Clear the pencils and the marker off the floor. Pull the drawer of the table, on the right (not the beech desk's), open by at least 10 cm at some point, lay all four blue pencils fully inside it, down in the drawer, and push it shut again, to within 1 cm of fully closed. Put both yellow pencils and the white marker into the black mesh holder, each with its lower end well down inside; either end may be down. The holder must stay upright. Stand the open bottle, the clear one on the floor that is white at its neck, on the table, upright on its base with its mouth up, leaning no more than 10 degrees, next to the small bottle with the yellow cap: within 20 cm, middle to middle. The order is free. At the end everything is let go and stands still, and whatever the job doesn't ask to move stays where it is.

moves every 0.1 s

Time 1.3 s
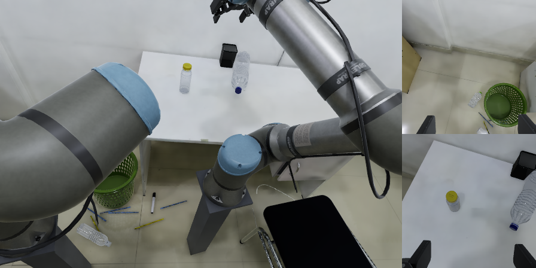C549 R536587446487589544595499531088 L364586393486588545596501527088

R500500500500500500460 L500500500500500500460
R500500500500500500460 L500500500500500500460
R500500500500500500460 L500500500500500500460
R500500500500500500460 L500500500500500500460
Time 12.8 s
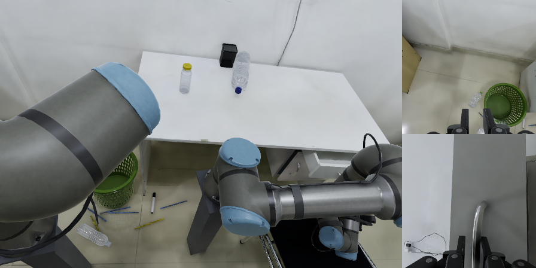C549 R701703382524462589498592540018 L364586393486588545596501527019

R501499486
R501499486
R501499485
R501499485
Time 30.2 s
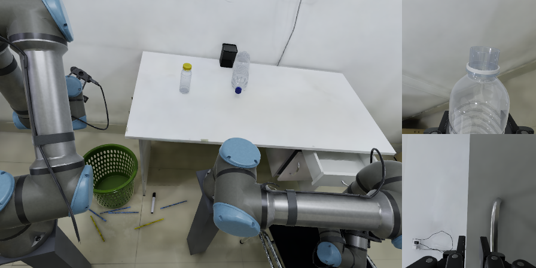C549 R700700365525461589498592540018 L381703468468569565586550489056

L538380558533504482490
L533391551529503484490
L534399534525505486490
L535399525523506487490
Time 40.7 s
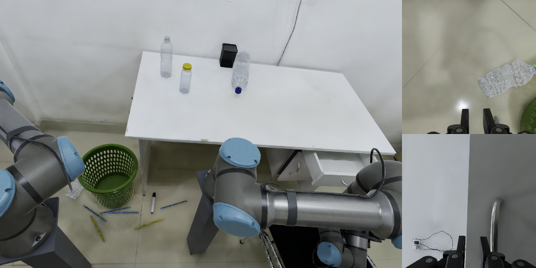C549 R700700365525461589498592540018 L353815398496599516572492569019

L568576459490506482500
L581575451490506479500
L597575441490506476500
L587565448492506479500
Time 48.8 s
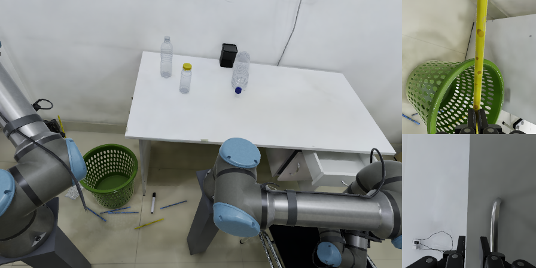C549 R700700365525461589498592540018 L370749445566573515570432524006

L561416556499513503495
L585399553499515502495
L577409547499514503495
L587406533500513502495
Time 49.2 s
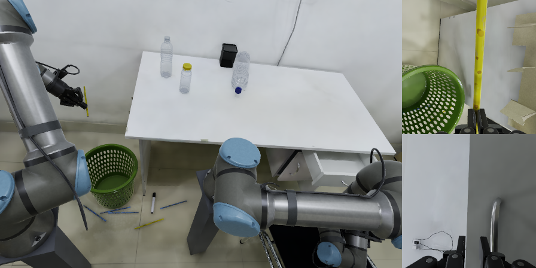C549 R700700365525461589498592540018 L396718462566575503574435513006

L606394520499514503495
L595405517500513502495
L595408500500512502495
L603403484500513502495
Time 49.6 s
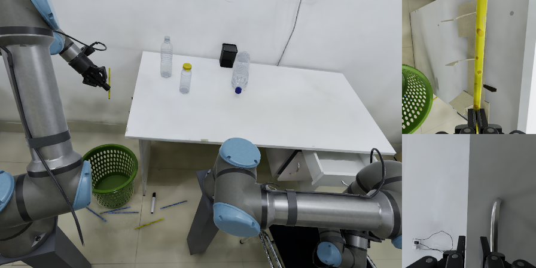C549 R700700365525461589498592540018 L431684465563577492577436502006

L592413485501512502495
L581422475501510502495
L578426465500510501495
L569434468500509501495
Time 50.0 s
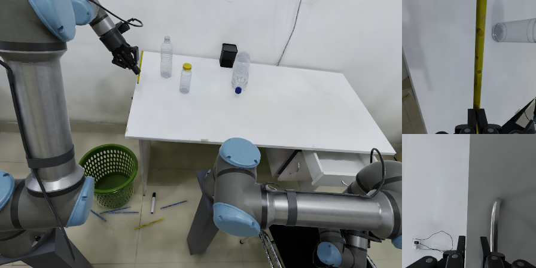C549 R700700365525461589498592540018 L463652455560578484578438490006

L552448469500507501495
L541458471500505501495
L542458470500505501495
L517482487
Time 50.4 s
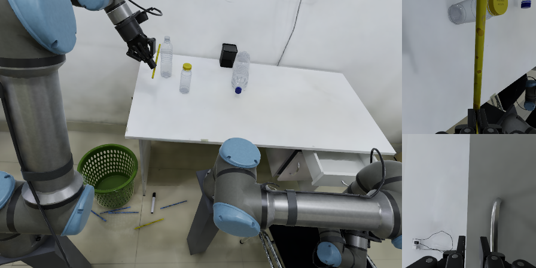C549 R700700365525461589498592540018 L477638445558579480578439485006

L505495497
hold
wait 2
L511501505503503500495
L541504517508510502495
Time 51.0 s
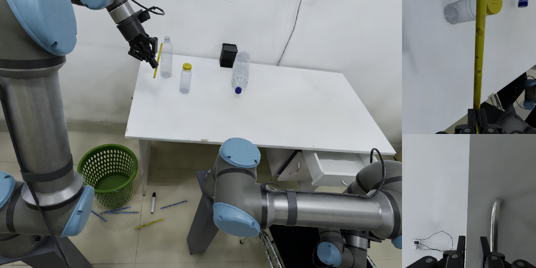C549 R700700365525461589498592540018 L481637446558579481577439482006

L583511530515519504495
L621517533519525505495
L639520523521526504495
L632518509519523502495
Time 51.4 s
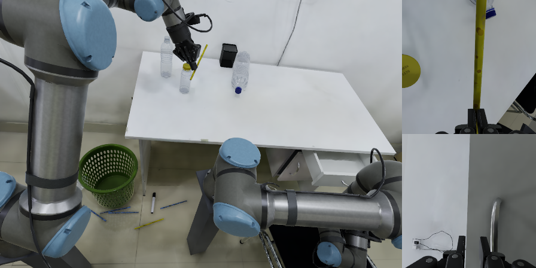C549 R700700365525461589498592540018 L522642455548586485569452447006

L594514499513515501495
L545508498506507500495
L511505500
L500503501
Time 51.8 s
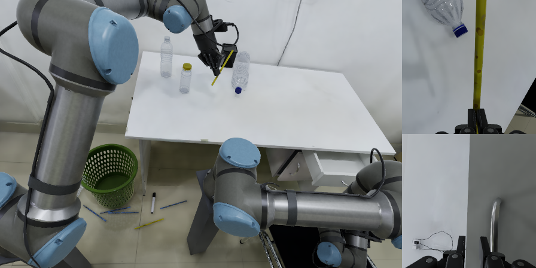C549 R700700365525461589498592540018 L540644455547587488564457436006

L499503500
L499503500
L499503500
hold
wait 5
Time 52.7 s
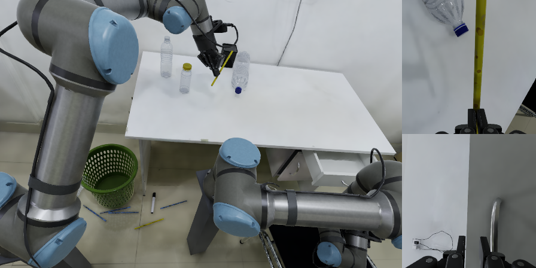C549 R700700365525461589498592540018 L540645455547587487564457436006

hold
R498489502502499501500
R494461508505498504500
R487426516510496508500
R479401521512495511500
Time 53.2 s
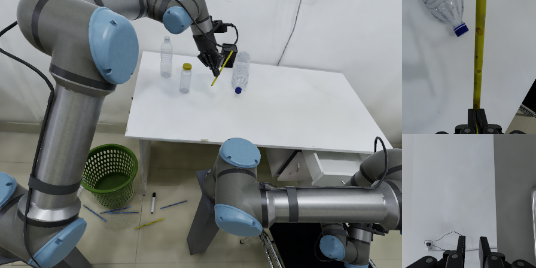C549 R697684368524456586491588547018 L540645455547587487564457436006

R472398521513494511500
R470411517511495510500
R477441511508496507500
R488472505504498504500
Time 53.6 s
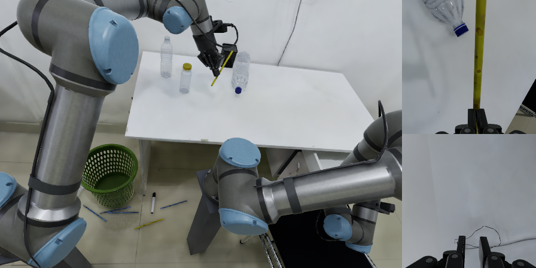C549 R687655374525448582479580557018 L540645455547587487564457436006

R497493501
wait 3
R498498506499499499500
R493494523497495498500
R484489549493489495500
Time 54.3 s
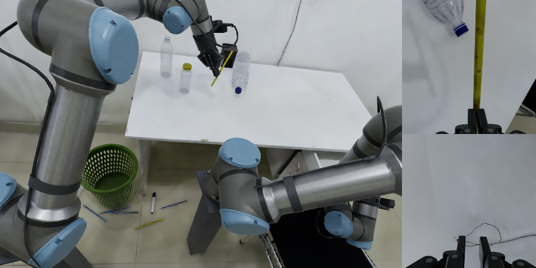C549 R686653379521449584478581555018 L540645455547587487564457436006

R473483574489482493500
R459479593486477490500
R443477605484474487500
R426477611483471483500
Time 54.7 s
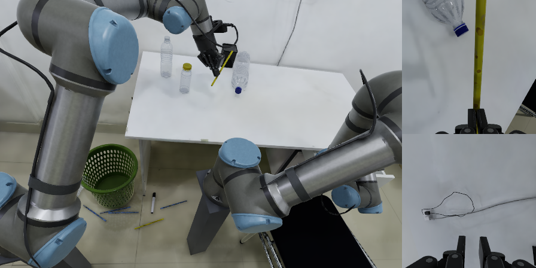C549 R670646413490464593477592533018 L540645455547587487564457436005

R411478610482469480500
R397479604482468477500
R387481592483468475500
R380484578485469472500
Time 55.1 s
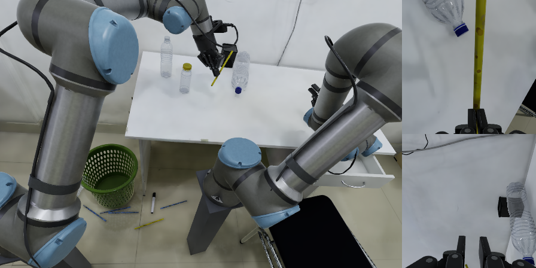C549 R633638450447494585497600505018 L540645455547587487564457436005

R379486563488470471500
R382487547491472470500
R389488533494474471500
R399490520496477472500
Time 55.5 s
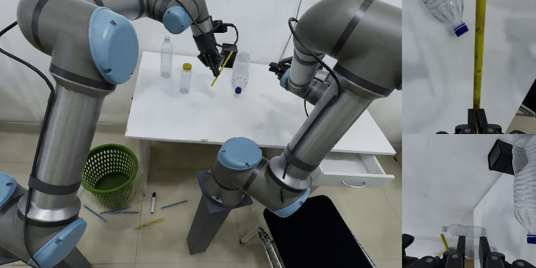C549 R591633467425527561534594499018 L540645455547587487564457436005

R410490511499480473500
R423490504501483476500
R437490500502486480500
R451491498503489484500
